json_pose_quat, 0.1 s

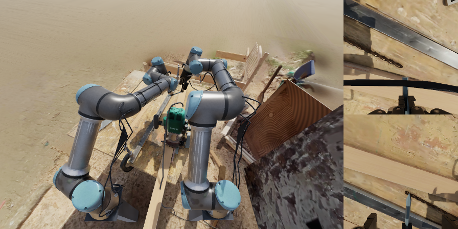R 744 -136 204, -2 26 -97, -100 -9 0, 87. L 737 -67 150, 3 -34 -94, 100 8 0, 7. Camera -127 -39 923, 64 -2 -77, -1 -100 2
{"right": {"position": [0.744, -0.136, 0.204], "rotation": [0.090, -0.732, 0.669, 0.096], "gripper": 0.087}, "left": {"position": [0.737, -0.067, 0.150], "rotation": [0.128, 0.667, 0.725, -0.117], "gripper": 0.007}}

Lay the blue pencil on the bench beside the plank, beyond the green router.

{"right": {"position": [0.743, -0.133, 0.193], "rotation": [0.088, -0.729, 0.672, 0.097], "gripper": 0.048}, "left": {"rotation": [0.128, 0.667, 0.725, -0.118], "gripper": 0.000}}
